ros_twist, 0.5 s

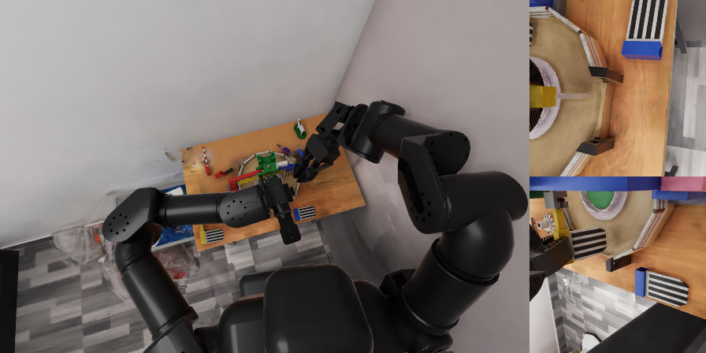R 381 -80 186, -38 53 -76, -92 -29 26, 14. L 356 -3 105, 27 -4 -96, -16 98 -8, 16. Camera 163 52 908, 31 -4 -95, -15 -99 -1

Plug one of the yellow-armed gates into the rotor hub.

right_twist: {linear: {x: 0.000, y: 0.000, z: 0.000}, angular: {x: 0.00, y: 0.00, z: 0.00}}
right_gripper: {position: 0.015}
left_twist: {linear: {x: 0.003, y: -0.001, z: 0.000}, angular: {x: 0.15, y: 0.03, z: -0.01}}
left_gripper: {position: 0.000}
